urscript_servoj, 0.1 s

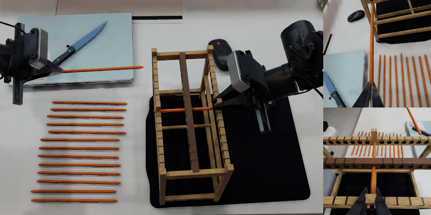R joints 2 108 95 -72 -59 -85, 359 -134 201, -2 86 -51, 100 1 -1, 12. L joints 4 123 117 -72 52 93, 464 195 186, 16 -78 -61, -97 -2 -22, 5. Camera 0 2 830, 49 -3 -87, -6 -100 1
servoj([0.0369, 1.8767, 1.6519, -1.2581, -1.0344, -1.4854]) # right
rq_move(220) # right
servoj([0.0629, 2.1456, 2.0429, -1.2563, 0.9160, 1.6301]) # left
rq_move(241) # left

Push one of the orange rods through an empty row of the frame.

rq_move(255) # right
servoj([0.0308, 2.1214, 2.0187, -1.2018, 0.8940, 1.5768]) # left
rq_move(255) # left
